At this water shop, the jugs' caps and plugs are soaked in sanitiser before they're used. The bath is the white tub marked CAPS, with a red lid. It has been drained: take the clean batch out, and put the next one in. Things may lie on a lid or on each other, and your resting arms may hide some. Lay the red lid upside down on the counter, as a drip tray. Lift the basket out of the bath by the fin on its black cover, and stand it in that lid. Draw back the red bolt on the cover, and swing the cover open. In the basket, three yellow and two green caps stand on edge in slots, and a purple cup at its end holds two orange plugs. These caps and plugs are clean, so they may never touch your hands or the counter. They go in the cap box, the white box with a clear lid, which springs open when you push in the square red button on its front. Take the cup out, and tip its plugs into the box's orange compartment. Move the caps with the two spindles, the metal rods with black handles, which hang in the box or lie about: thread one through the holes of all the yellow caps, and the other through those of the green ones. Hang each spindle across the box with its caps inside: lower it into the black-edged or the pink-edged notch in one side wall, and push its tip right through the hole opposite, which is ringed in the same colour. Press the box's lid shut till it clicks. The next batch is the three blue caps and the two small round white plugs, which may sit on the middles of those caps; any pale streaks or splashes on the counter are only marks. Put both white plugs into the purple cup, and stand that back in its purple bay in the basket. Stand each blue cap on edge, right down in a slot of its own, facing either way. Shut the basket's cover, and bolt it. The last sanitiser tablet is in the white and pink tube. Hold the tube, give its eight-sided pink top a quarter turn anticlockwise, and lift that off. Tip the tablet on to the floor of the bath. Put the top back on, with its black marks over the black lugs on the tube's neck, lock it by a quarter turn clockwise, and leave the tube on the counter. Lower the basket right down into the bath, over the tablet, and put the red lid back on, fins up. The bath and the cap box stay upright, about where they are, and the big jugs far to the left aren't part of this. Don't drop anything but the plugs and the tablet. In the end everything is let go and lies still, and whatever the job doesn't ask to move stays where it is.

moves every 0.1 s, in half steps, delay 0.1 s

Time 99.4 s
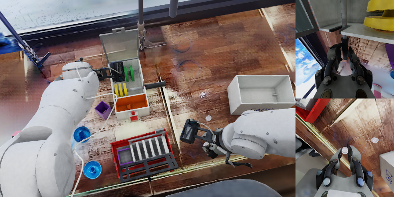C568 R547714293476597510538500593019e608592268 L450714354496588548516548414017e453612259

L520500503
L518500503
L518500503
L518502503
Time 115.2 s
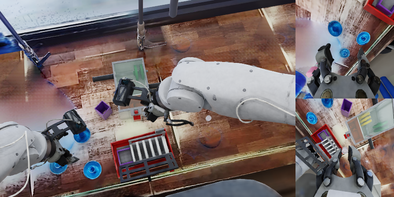C568 R494683314461592510525500597019e580589274 L435706285520596517562501421077e420581228

R432514520501494504490 L444524459493514505500
R434522520501494504490 L452532468495510505500
R434526520501494504490 L464540472495508503500
R436532520501494506490 L477554482496504501500
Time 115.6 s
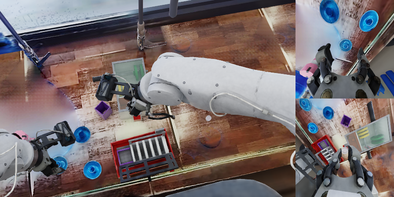C568 R481686318458590510521500598019e570595277 L426712279518598512554500416077e417584227

R436536520501496506490 L485564490
R438538519499496504490 L495542495
R437536516499494504490 L498516498
R460524510 L499500504
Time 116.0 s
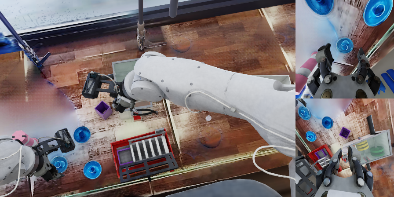C568 R468693323454588508518500598019e560604280 L424720277518598511554499416077e415589230

R468524507500498502490
R468524509
R467528507502498502490
R480518501
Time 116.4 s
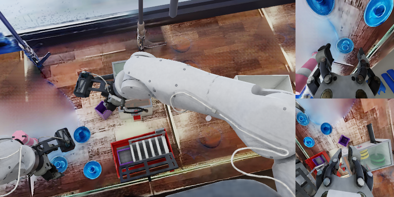C568 R463698324453588508517500599019e554610281 L424720277518598511554499416077e415589231

R486518500
R488518500
R488520498
R490516498
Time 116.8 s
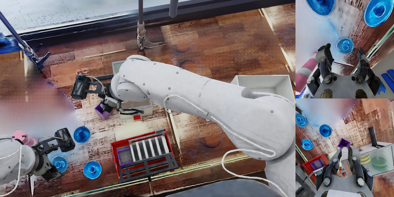C568 R461700324453588508517500599019e552613280 L424720278518598511554499416077e415589231

R490514500
R492512501
R492512501
R492512501e499520504
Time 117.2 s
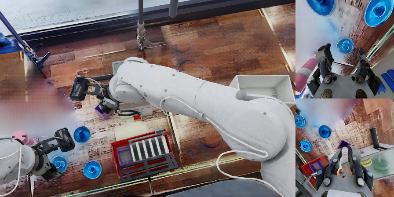C568 R459703325453588509517499599019e550616281 L424720278518598511554499416077e415589231

R492510499e501520504
R494506497
R500502500
hold
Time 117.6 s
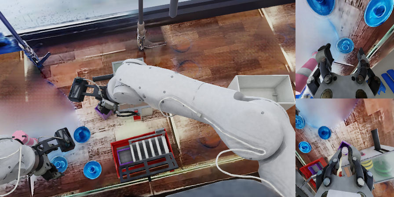C568 R459704324452588508517500599019e550618281 L424720278518598511554499416077e415590231

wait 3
R499506496498498500490 L500518498
R497512491 L502534498
R497510493498498500517 L501532496
R497506495500500500517 L500518498
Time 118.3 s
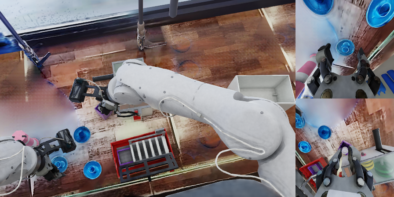C568 R459705324453588507516501599020e550618281 L424724277518598511554499416077e414592232

R498502498500500500515 L500508502500502500460
L500502502500502500460
L500500500500500502460
L500500498500500502460
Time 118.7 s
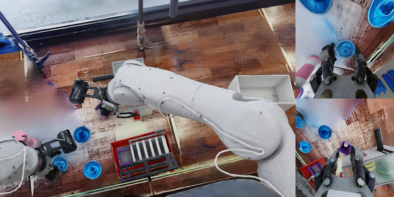C568 R459706323453588507516501599035e550619281 L424725277518598511554499416058e414593233

L500500498500502500460
L500500500500502500460
R508474501
R517448505
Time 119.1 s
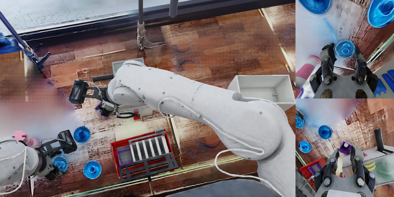C568 R459703323453588507516501599035e553616281 L424725277518598511554499416058e414593233

R543452507500502498500
R562470504501504496500
R575486500499506496500
R577490500499506496500
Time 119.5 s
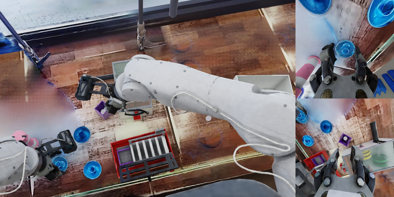C568 R471698323455589507518501598035e561609282 L424725277518598511554499416058e414593233

R579494500499506494500
R577494500501506494500
R577494500501506496500
R579496500499506496500
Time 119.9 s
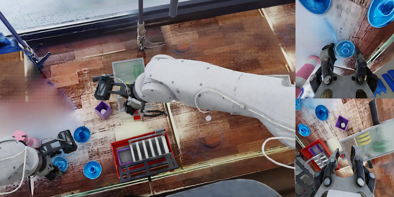C568 R486697322459591508521501598035e571603282 L424725277518598511554499416058e414593233

R579500500499506496500
R577502500499506496500
R577504500499506496500
R577506502499508494500
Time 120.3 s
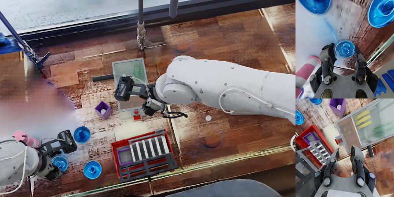C568 R501698322463592509525501597035e581599280 L424725277518598511554499416058e414593233

R577506500499508494500
R577506498499506496500
R577508500499506496500
R575508500499506496500
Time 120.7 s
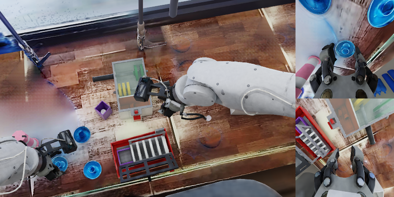C568 R516700321467594509529501596035e591597278 L424725277518598510554499416058e414593233

R575510498499506496500
R575512498499506496500
R575514498499506496500
R573516499499506496500
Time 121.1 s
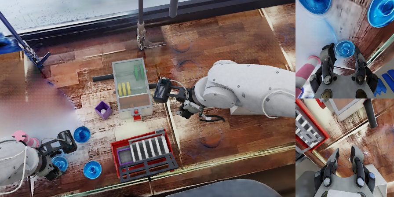C568 R530703321471595510532500595035e599596275 L424725277518598510554499416058e414593233

R573518499497506495500
R571520497497506495500
R571522497499506496500e545512487
R567522497499506496500e545514487
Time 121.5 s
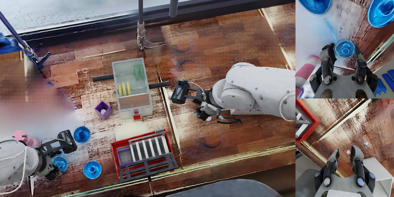C568 R544707320474596510535500594035e606597273 L424725277518598510554499416058e414593233

R543514497498506498500
R533520497
R531526499498502498500
R529530496
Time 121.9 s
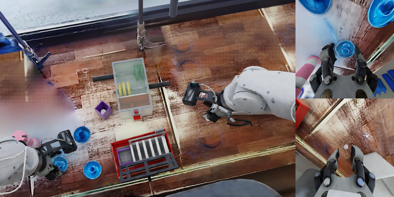C568 R551711320476597509537500593035e610599273 L424725277518598510554499416058e414593233

R514528500
R506526501
R504522501
R504518501
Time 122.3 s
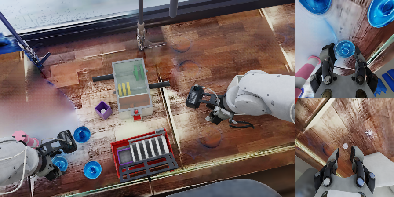C568 R552715320476597509537501593035e610601273 L424725277518598510554499416058e414593233

R504516501
R504514501
R502514500
R502514500
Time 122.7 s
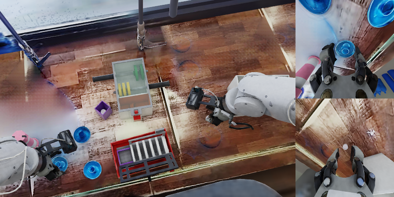C568 R553718320476597509537501593035e610603274 L424725277518598510554499416058e414593233

R502512500
R502508500
R502504502
hold
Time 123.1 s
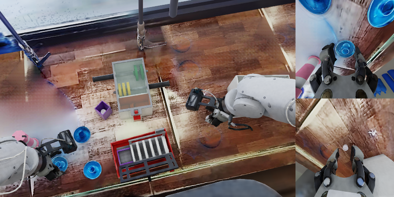C568 R553719320476597509537501593035e609604275 L424725277518598510554499416058e414592233

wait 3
R502516500502502500500 L500484500
R502528500 L500472500
R503526496 L500476500
R500512498 L500480498
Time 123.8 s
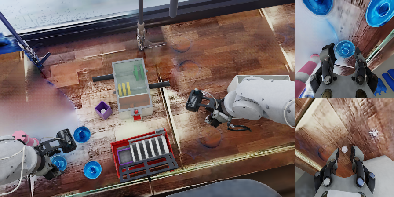C568 R553723320476597510538500593035e609605276 L424722278518598511553500415058e415590232

R500504500 L501480496
R500502502 L500480500
R500502502 L500484500
R498502500 L500486498
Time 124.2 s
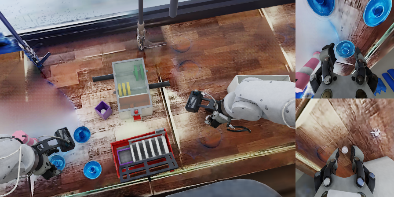C568 R553724320476597510538500592035e609606276 L424718278518598511553499415058e415588230

R498502500 L502488498
R498502500 L502488498
R500502500 L500488498
L500490498
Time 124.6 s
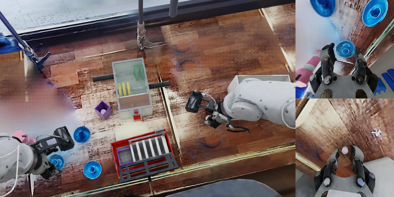C568 R553724320476597510538500593035e608606277 L424716278518598511553499415058e415587229

R500500502500500500464 L500496498
R500500502500500500464
R498500500500500500477
R498500500500500500480
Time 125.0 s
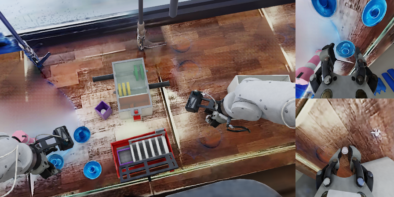C568 R553724320476597510538500593020e609605276 L424715278518598511554499416058e416586228

R498500500500500500480
R498500500500500500481
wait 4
R500478500
R500456500
R488438502
R477432502502498502490
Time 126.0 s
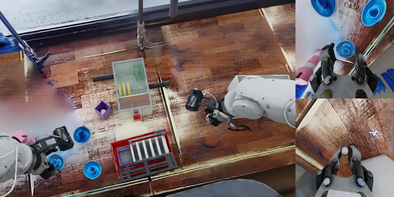C568 R552716320476597510538500592020e609602275 L424715277518598510554499416058e416586228

R457440503503496505490
R445450503503496505490
R441458503502494502490
R441458505502494502490
